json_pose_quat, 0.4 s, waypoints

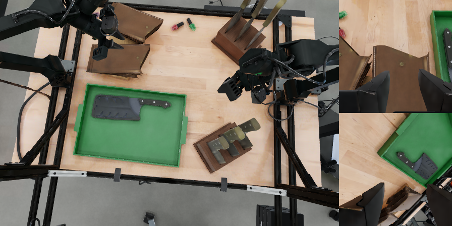R -53 -159 251, -10 56 -82, -63 60 49, 42. L 95 194 200, -1 -64 -77, -100 1 0, 28. Camera -298 0 967, 20 1 -98, 8 -100 1
{"right": {"position": [-0.053, -0.159, 0.251], "rotation": [0.054, -0.337, 0.893, 0.294], "gripper": 0.042}, "left": {"position": [0.095, 0.194, 0.200], "rotation": [0.242, 0.662, -0.668, 0.237], "gripper": 0.028}}

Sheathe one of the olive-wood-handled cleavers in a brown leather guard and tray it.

{"right": {"position": [-0.068, -0.210, 0.272], "rotation": [0.094, -0.546, 0.790, 0.265]}, "left": {"position": [0.095, 0.194, 0.201], "rotation": [0.243, 0.662, -0.668, 0.238]}}
